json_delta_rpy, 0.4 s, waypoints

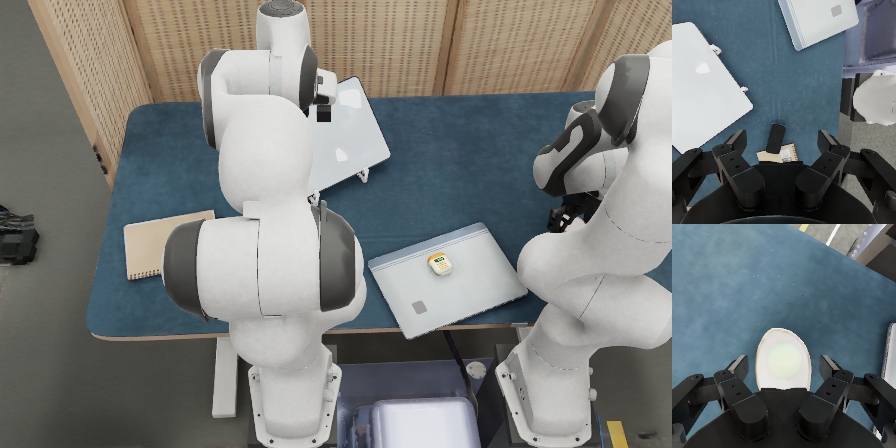R 321 -373 59, -22 -14 -97, -52 86 0, 83. L 326 252 312, -3 0 -100, -100 2 3, 85. Camera -523 176 1251, 59 -1 -81, -1 -100 0

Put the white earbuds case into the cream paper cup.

{"right": {"position": {"x": -1.4, "y": 9.3, "z": 60.0}, "rotation": {"roll": -0.1, "pitch": 0.1, "yaw": 0.0}}}
